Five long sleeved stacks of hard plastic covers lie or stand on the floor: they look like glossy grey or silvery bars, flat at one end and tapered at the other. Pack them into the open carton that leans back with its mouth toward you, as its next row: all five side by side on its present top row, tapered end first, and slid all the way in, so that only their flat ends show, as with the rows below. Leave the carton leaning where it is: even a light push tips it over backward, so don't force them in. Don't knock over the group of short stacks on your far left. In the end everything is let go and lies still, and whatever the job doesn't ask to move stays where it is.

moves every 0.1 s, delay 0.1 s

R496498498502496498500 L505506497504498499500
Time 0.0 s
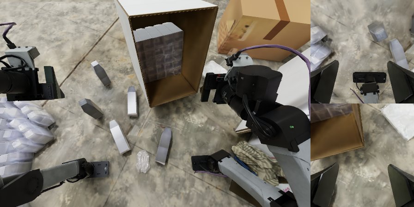C568 R559610306496557582600499505087 L409610293498589545600500506087

R493496496505493496500 L509512494508495498500
R488493493509488493500 L516518488515491497500
R484487491514483491500 L520515488523488497500
R484480492517482490500 L523513491528486497500
R485476494519482490500 L521512497530484497500
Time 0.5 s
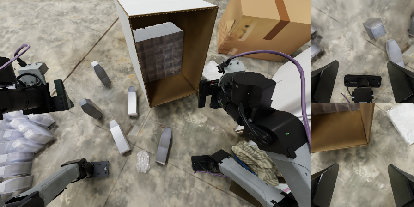C568 R555611303488555583598492519087 L414621286498586551599495513087

R485476496520482489500 L518513502530483497500
R485478496520483489500 L517514503530482496500
R485477495520483489500 L515514505530481495500
R485476495520483489500 L514513505530480494500
R486475495520483490500 L512512509530479494500
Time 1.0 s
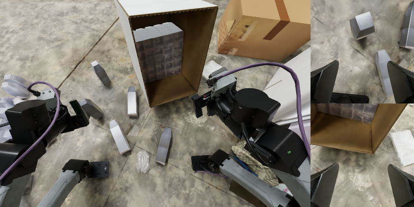C568 R547608298471543586587475542087 L425635281493569572597487522087

R485476495520483490500 L510511512530478493500
R484476494520482490500 L504507519527478493500
R481477492520481491500 L498503525525479493500
R480477492520480491500 L493495528520483493500
R479476490520479491500 L493490526516488494500
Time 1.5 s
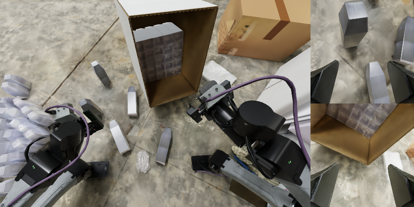C568 R541604295457532584571454554087 L431647283483551585592478531087

R478476490520478492500 L495486520512493495500
R477476489520478492500 L496488514509495497500
R477477488519477492500 L498491508506497499500
R476476487519477492500 L499493505505498499500
R476476486520477492500 L498495504504498500500
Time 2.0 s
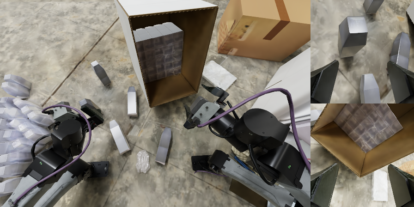C568 R535600292441525576549436559087 L431645288480543588589471535087

R475476485520476492500 L497495504503497500500
R476476484520476492500 L497496503503498500500
R476476484520476493500 L498497502
R477476484519477494500 L498498501
R478475485518479495500
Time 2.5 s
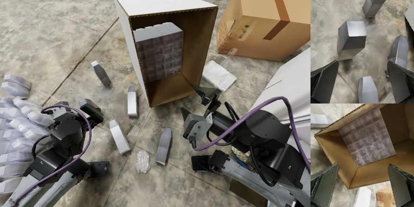C568 R527597287426523563523421556087 L431644289479541589589469535087

R482475486516482497500
R485473488514484499500
R486473489513486500500
R487473490512487500500
R490476492510490501500
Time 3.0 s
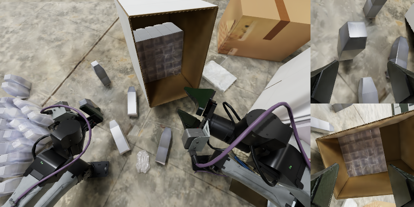C568 R523595284417522551507413549087 L430644290478541589588469536087

R491477492510491501500
R491478492510490500500
R493479493508492501500
R495480494507494502500
R497483495505496502500
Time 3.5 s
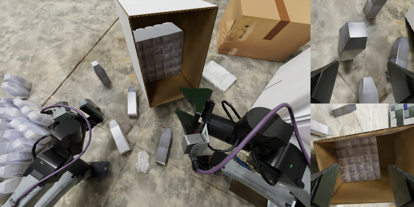C568 R520593282413521545500410543087 L430644290478541589588470535087

R498483496504497503500
R498483496504497503500
R498484496503497503500
R499486497503498503500
R499491498
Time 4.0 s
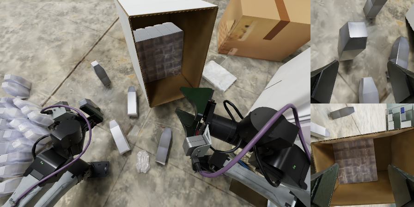C568 R520590282412519544500409541087 L430644290478541589588470535087

R499496500
R500497500
R500497500
R500497500
R500497501
R500497501
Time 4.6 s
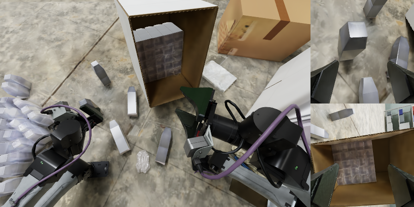C568 R519589281412518543500408540087 L430644290478541589589470535087

R500498501
hold
hold
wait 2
L498504503496499502500
L495508506493497504500
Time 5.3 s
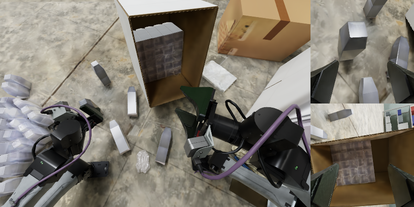C568 R519589281411517543501408539087 L430644290478541589588470536087

L491515512488495506500
L490518517485494508500
L489515521484493507500
L490512524486493506500
L491508524488494504500
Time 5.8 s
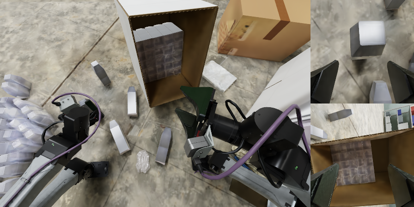C568 R519589281411517543501408539087 L424654293465556575587488549087

L493508523490495503500
L496503520494496502500
L498501518495497501500
L500497514498498500484
L501493511501499500484
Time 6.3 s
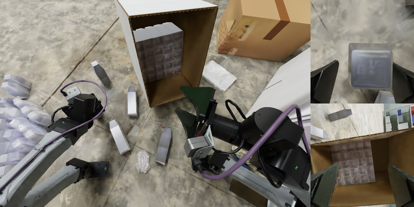C568 R519589281411517543501408539087 L420661298457565563583502556084

L502493508502500499460
L503493507502500499460
L502493507502500499460
L502493507502500499460
L502493507502500500460
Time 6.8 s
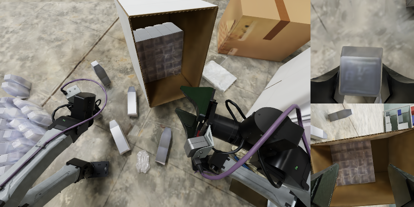C568 R519589281411517543501408539087 L420661299456565562583502556050

L502494506501500500460
L502488503504500499490
L502483500507501498490
L505471497511501494490
L509460496514502490490
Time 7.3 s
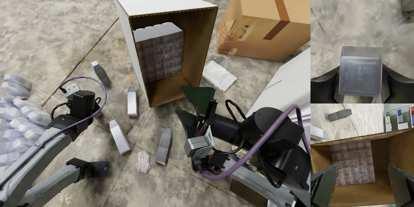C568 R519589281411517543501408539087 L421658301457563565583498556050

L518458495512503484490
L525460495508505479490
L532467493504506475490
L536473490500507472490
L537476488498508471490
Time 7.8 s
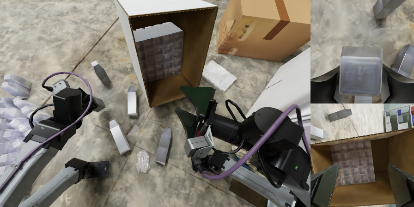C568 R519589281411517543501408539087 L428641301473561575583475550050

L538476488498508470490
L540475488498508469490
L541474487498508469490
L542472488497509468490
L542472488497509468490
